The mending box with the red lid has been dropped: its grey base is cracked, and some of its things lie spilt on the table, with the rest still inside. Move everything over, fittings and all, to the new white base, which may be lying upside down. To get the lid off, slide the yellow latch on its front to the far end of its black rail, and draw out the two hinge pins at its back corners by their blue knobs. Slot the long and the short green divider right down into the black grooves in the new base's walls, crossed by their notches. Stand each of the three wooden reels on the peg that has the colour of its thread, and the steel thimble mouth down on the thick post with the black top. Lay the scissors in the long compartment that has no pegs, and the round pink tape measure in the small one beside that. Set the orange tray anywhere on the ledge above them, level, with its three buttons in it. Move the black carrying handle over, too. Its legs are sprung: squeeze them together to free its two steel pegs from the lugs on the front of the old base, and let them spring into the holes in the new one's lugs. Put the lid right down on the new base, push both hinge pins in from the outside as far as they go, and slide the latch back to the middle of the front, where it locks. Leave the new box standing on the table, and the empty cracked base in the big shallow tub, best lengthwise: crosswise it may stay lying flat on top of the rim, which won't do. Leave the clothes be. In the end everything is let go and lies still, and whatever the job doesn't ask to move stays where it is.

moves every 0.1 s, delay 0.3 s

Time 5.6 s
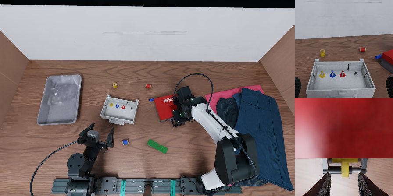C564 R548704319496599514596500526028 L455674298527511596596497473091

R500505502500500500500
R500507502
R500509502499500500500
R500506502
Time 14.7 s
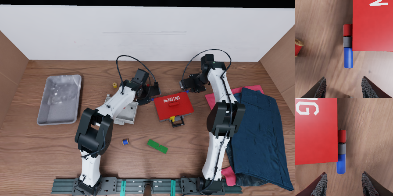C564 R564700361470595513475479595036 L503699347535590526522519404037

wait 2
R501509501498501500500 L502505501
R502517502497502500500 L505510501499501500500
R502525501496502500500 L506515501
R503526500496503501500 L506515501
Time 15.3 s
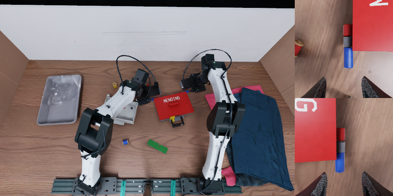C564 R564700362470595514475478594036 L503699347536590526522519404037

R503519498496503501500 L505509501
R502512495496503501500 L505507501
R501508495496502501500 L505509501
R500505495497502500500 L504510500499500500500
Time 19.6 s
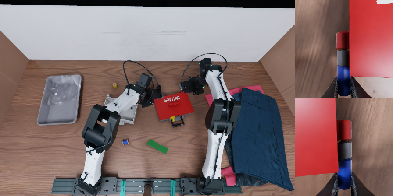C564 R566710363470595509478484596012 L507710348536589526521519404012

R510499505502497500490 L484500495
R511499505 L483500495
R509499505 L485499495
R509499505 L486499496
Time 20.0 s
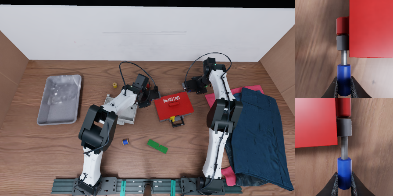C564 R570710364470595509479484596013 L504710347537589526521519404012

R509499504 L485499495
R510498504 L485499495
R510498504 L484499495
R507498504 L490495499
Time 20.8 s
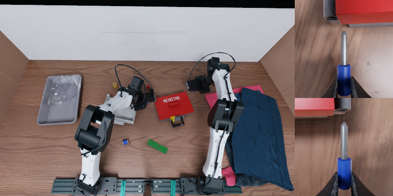C564 R575711365470595510479484596012 L498713344535591522521516403012

R501498502 L496486506503500499490
L496486507503500499490
L498486506503500499490
L500488506503500499490
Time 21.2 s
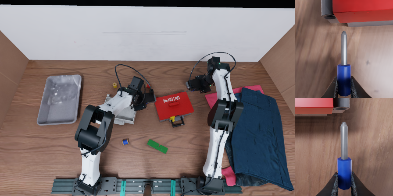C564 R576710366471595510477483596012 L497713344535591522520516403012

L503489505503500499490
L504492504
L504494504
L504496503
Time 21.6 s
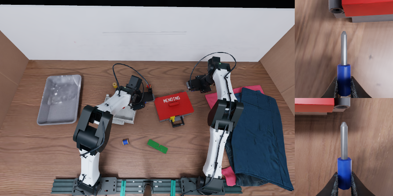C564 R576710366470595510477482596012 L496711344535591523520516403012

L503498501
L502499500
hold
R504500501 L498499499
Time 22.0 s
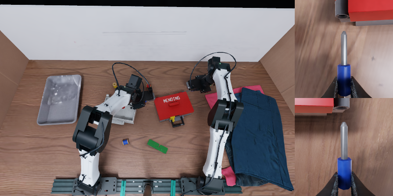C564 R576710366470595510477482596012 L496710345536590524520518404012

R509500502501501500490 L495500499499500500490
R513478503503502499490 L495477498
R514455502503503497490 L497456498
R512439495504504496490 L484446508501498499490
R510438489505505495490 L470448515502496499490
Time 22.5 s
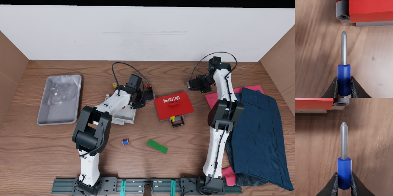C564 R577709366470595510478483596012 L496709345535591523520516403012

R506455473500505495490 L457472514500495499490
R504457465499506495490 L455492511498496499490
R502460460498506495490 L458503507496498499490
R502470473499505495490 L476503504497500499490
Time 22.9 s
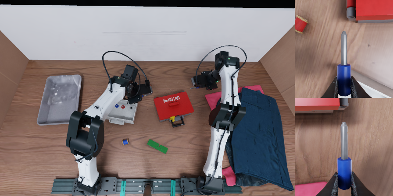C564 R580696361471595508480486597012 L487691347533591524524516404012

R502482473500505495490 L477503505497500498490
R500490465500505495490 L472507504496500498490
R497489456500505495490 L464509506495499498490
R499483468502505495490 L472512506496499499490
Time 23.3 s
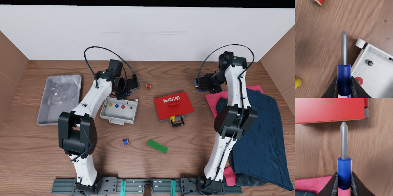C564 R579688352473596506483489598012 L475690349531592524528515405012

R498483469503505495490 L474515506495499499490
R497489465502505496490 L471520505493499498490
R496491455500505496490 L464521506493499498490
R498489469501504496490 L471521505494499498490
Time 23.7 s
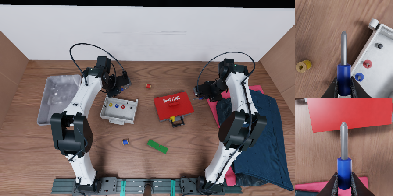C564 R577687340475597505486491599012 L464686352529592525531515406012

R498490469502504495490 L473521505494499498490
R497494465501504495490 L472520505493500498490
R496496455500504495490 L466520506493499498490
R498494470502504496490 L472521505494499498490
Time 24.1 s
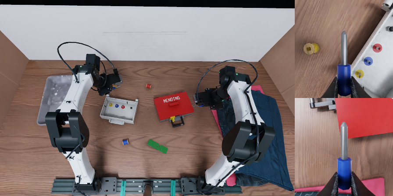C564 R576686329476597504488493599012 L453686354528593524534514407012

R499502472501504495490 L472524505494499497490
R498514471500505495490 L471527505493499497490
R497521462499506495490 L465530507492498497490
R498512473500505495490 L474528504493498497490
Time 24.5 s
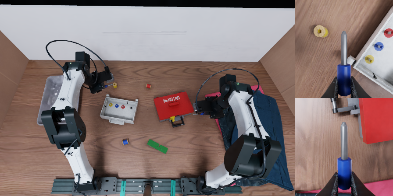C564 R574686318477597503491494599012 L442686356526594523537512408012

R499516482500504495490 L480536503494498497490
R499527490501504495490 L483544502493498498490
R499538486499504495490 L481553502492497498490
R499526487498503496490 L483547502493497498490
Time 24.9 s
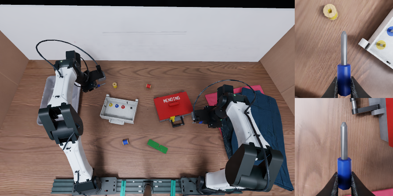C564 R573693309480598502495497600012 L432688358525594521540509409012

R499524490498503496490 L488547499493497498490
R500526495499503496490 L494546499494497499490
R499530493497503497490 L498550497493497499490
R500528491496503497490 L499555490490497498490
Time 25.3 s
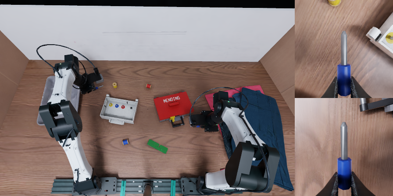C564 R573702307482598503497496600012 L427697359525595518543506410012

R499523493497502497490 L500555488489497497490
R499518493498502497490 L500550488490497497490
R499513493498502497490 L500543488491497498490
R500511493498501497490 L500540487491497498490
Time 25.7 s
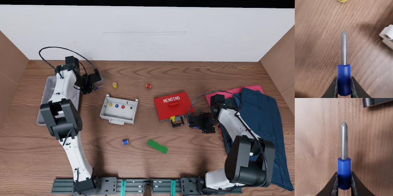C564 R573711307483598503500497600012 L426703362524595520543508410012

R500511494498501497490 L500540487490497498490
R500512494497501497490 L500542488490497497490
R499513493497501498490 L500543488490497497490
R499513494497501498490 L500542489491498497490
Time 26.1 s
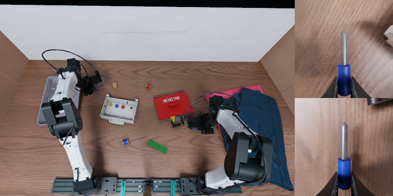C564 R573714307483599502500498600012 L426706362524595520544508410012

R499510494498500498490 L500538489492498498490
R499507494498500498490 L500535489492498498490
R499504495 L500534488492498498490
R499504495 L501533487491498498490
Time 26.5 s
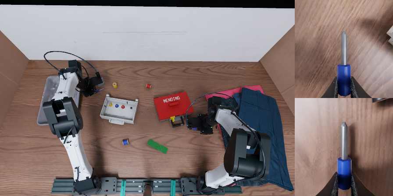C564 R573717307483599500501501600012 L426709362525595518544506410012

R499503495 L501534487491498498490
R499503495 L501533488492498498490
R500503496 L501533488492498497504
R501501498 L501528488493498498500
L500517492495498498490
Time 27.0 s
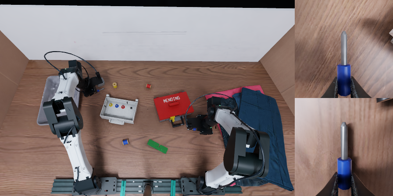C564 R573718306483599498500502600012 L425710362524595518544506410012

L499505498
L498499501
L499498501
L500498501
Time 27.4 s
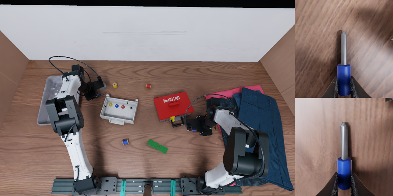C564 R573719305485599497501503600012 L426718358526596511546498411012

L501498501
L501498501501500500504
L501498502
L501499501501500500490
hold
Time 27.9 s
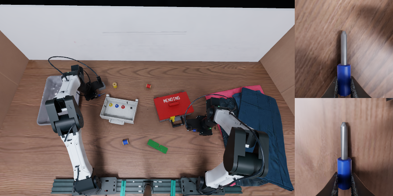C564 R573719305485599497501503600012 L425718358526596511546498411012

L501499501
hold
L501499500500501500504
hold
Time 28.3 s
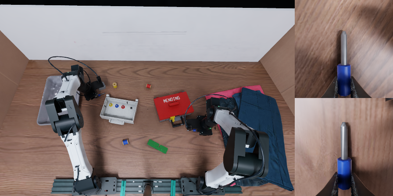C564 R573718305485599498501502600012 L425718359526596512547499411012

L501499500500501500490
R500500500500500500522 L501499500500501500522
R500500500500500500522 L501499500500501500522
R500500500500500500515 L501499500500501500516
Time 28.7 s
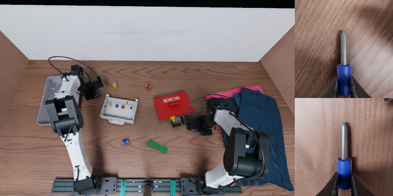C564 R573718305485599498501502600012 L425718359526596512547499411012

hold
hold
hold
R500485500504500499500 L499484500502500500500
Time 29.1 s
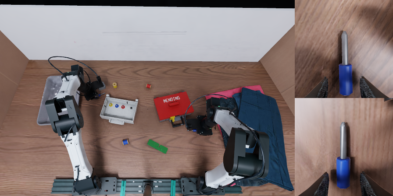C564 R573718305485599498501502600033 L425718359526596512547499411033

R501470500507500499500 L497469499504500501500
R502459498506507501500 L501459494502493502500
R503459494502513504500 L504450492502485503500
R503468497500519506500 L507454488500478505500
R504474504502523508500 L509466484497475505500
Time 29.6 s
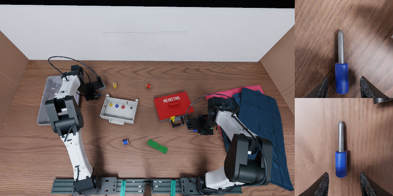C564 R573710305486599504501496600033 L426715357526596511547498412034

R502477503501525509500 L513477481495473505500
R501476501500526510500 L513482478494472505500
R501473502500526511500 L512480478495471506500
R501471503501527511500 L511477480497471507500
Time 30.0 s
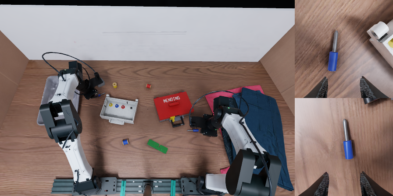C564 R574703302483598506517497598033 L429705353521597514561498421034

R501470502501527511500 L511478481497470507500
R501469501501527511500 L510481482497470507500
R501469501501526511500 L508487481496470507500
R501470502501524510500 L507490481496472507500
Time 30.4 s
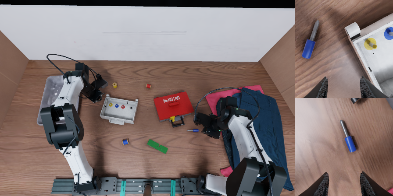C564 R574696301477597509541501591033 L435701345515598511579495438034

R501477503501519508500 L503492485498477507500
R501481504501515507500 L500496489498482506500
R501484503501513507500 L497500492498487505500
R501485504501511506500 L496503494499490505500
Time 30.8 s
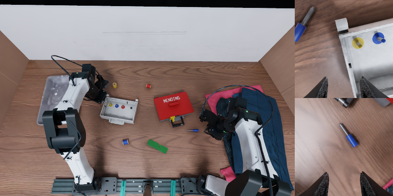C564 R575687300472595516563505577033 L441698340507599509592497462034

R501485504501509505500 L497505494498492505500
R501486504501508505500 L498506493498493504500
R501487504502508504500 L498507495498493504500
R501487503502508504500 L498509495498494504500
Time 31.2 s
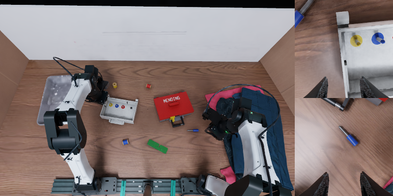C564 R575685299471594518570509571033 L442699339505600507595497470034

R501487503502507504500 L498508496498495504500
R501490504501505504500 L498508496498496504500
R501492505501503503500 L497507497498497504500
R501493505501503503500 L496507497498498504500
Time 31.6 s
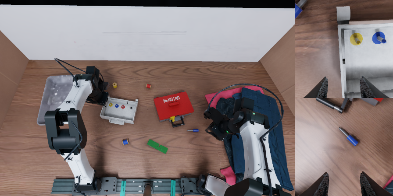C564 R575682299470593520575510566033 L442700338504600506597497475034

R501493504501502503500 L496507497498498504500
R501493504501502503500 L497507497498498504500
R501496504 L497507497498498503500
R500499503 L498505498
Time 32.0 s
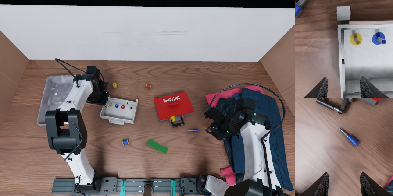C564 R575681299470593521576510565033 L442700338504600506597498476034

L498503499
hold
hold
hold
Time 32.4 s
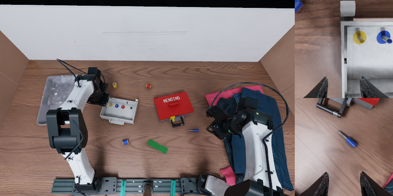C564 R576680300468592522576511564033 L442702337500600504598500478034

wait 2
L501506499499500500500
L502513498497500500500
L502518497495499500500
L502519498495499500500
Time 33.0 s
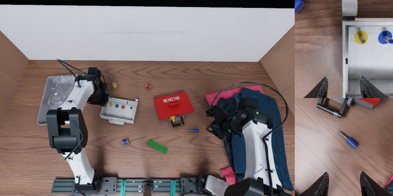C564 R576680300468592522576512564033 L441702337500600504598501478034

L501515499497499500500
L500510501498500500500
L500508500
L500508501
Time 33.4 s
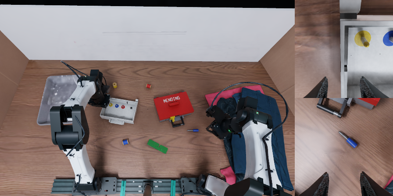C564 R576680300468592522576512564033 L442708336500600499598500479034

L500508501499500500500
L500509500
L500508499498500500500
L500504499
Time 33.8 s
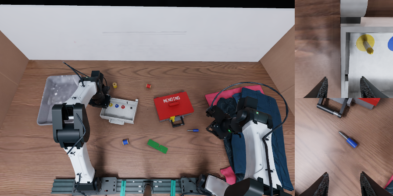C564 R576680300468592522576512564033 L442711336500600498598499479034

L500502500
L500500500
hold
hold
